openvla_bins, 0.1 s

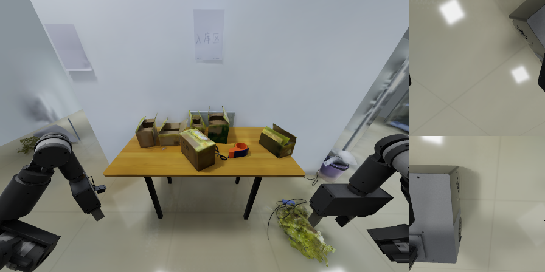R 403 281 437, -2 86 52, 100 1 3, 86. L -423 283 518, 0 88 47, 74 32 -59, 86. Base. Head 0 32. Camera 600, 0 -85 -53

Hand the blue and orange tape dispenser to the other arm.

127 126 126 127 127 128 255 128 128 126 126 128 128 255 128 128 128 128 128
